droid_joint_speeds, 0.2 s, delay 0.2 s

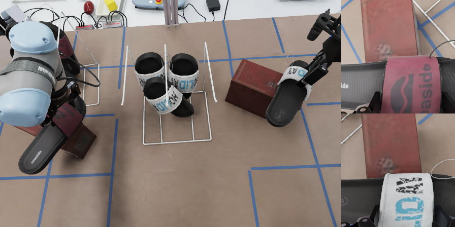R joints 66 -80 98 -102 -77 -76, 549 -407 200, -4 25 -97, 77 -61 -19, 79. L joints -87 -92 -110 -71 107 -54, 467 346 201, -7 30 -95, 83 -51 -22, 83. Camera 175 -19 797, 42 4 -91, -3 -100 -6

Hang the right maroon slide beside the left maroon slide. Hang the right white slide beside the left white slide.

[0.00, -0.01, 0.01, 0.00, 0.00, 0.00, 0.55, 0.00, -0.01, 0.02, -0.03, 0.00, 0.02, 0.56]
